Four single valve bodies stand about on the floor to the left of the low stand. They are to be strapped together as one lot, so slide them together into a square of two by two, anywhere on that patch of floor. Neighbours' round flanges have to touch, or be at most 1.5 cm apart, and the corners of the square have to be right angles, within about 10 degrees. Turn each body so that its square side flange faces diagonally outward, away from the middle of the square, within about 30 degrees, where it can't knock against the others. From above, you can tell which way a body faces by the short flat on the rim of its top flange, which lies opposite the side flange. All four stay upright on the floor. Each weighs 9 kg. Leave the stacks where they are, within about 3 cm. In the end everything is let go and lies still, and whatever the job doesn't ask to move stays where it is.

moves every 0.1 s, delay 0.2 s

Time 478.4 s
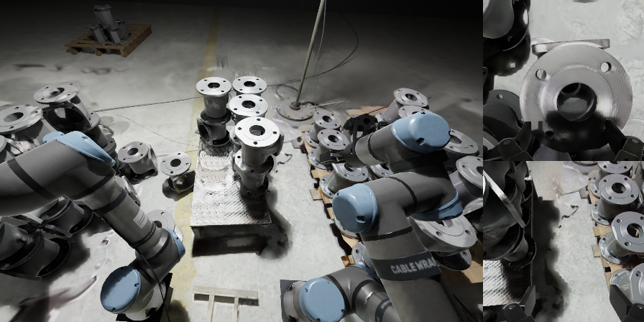C550 R589625353500587549600502497087 L323717387500600500556500417087

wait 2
L503502500500504500460
L505505499500509500460
L507507498500513500460
L510510497500515500490
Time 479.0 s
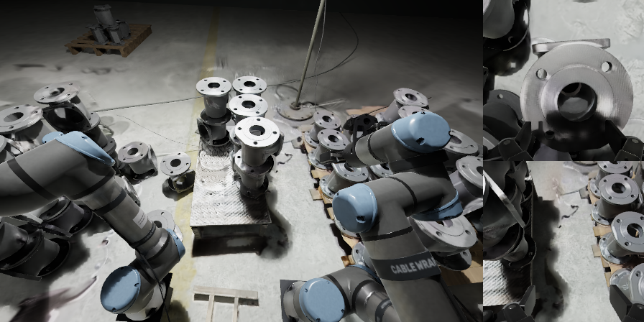C550 R589625353500587549600502497087 L323717388500600500555500417087

L509511497500517500460
L508512498500517500460
L507512498500518500460
L507513498499518500460
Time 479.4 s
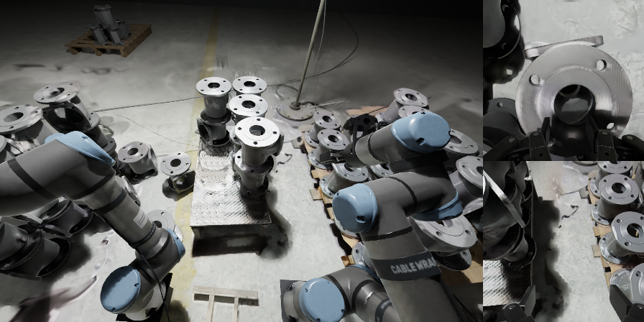C550 R589625353500587549600502497087 L324719387500600500545500411047

L507514498499518500467
L507514498499518500481
L506514498499518500495
L506514497500518500500
